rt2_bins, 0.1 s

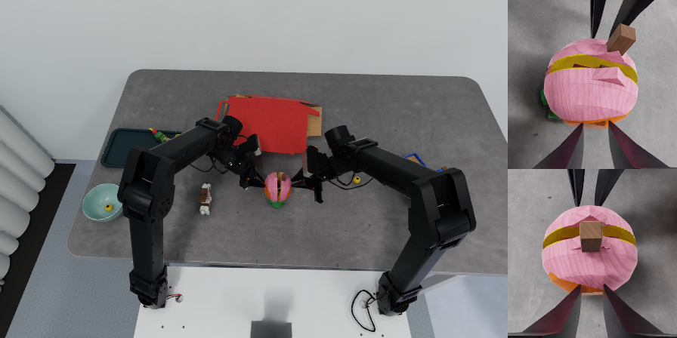R 312 -69 81, 2 71 -71, 100 -2 0, 16. L 310 33 80, -19 -68 -71, -93 -11 36, 17. Camera -137 34 872, 53 2 -85, 3 -100 -1

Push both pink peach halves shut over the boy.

0 128 130 128 128 128 128 213 128 126 128 128 128 128 207
